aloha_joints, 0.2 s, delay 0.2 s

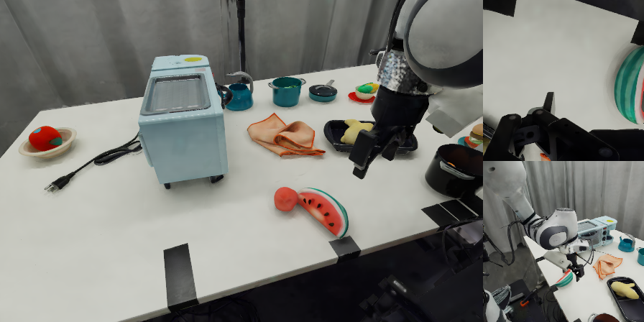R joints -10 -5 12 -161 3 157 -9, 376 9 123, 1 0 -100, -16 99 0, 89. Camera 150 376 442, 72 -29 -63, -40 -91 -4
[-0.182, -0.091, 0.218, -2.810, 0.050, 2.739, -0.164, 1.00]

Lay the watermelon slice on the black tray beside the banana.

[-0.132, 0.020, 0.287, -2.746, -0.015, 2.784, 0.028, 1.00]
